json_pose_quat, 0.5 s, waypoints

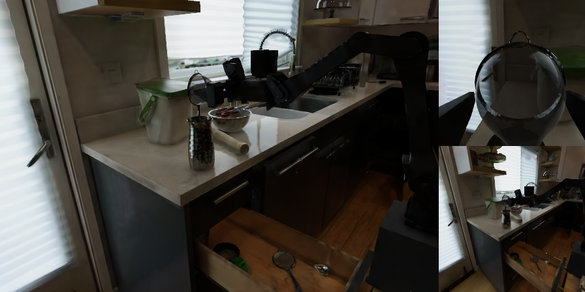R 558 97 251, 97 23 -3, 24 -97 0, 80. Camera -7 651 379, 64 -68 -36, -74 -67 -3
{"arm": {"position": [0.558, 0.097, 0.251], "rotation": [0.082, -0.714, -0.085, -0.691], "gripper": 0.080}}

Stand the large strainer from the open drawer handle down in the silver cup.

{"arm": {"position": [0.557, 0.097, 0.229], "rotation": [0.082, -0.713, -0.086, -0.691], "gripper": 0.075}}
